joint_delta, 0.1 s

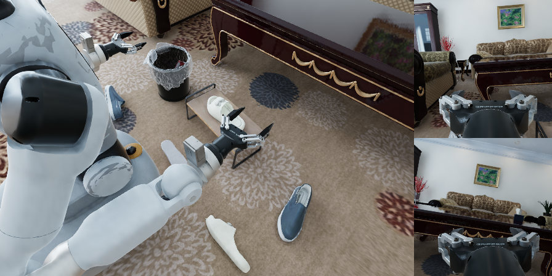R joints -99 74 47 130 14 7 -4, 402 -324 528, 100 1 7, 0 -98 17, 101. L joints 103 -65 -48 -123 -25 -6 -7, 429 370 444, 100 6 -6, 6 -100 -6, 101. Camera 11 -527 1003, 39 42 -82, 74 -68 1

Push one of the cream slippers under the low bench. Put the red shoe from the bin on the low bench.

R506487498497497483493500 L502511487497472521514500
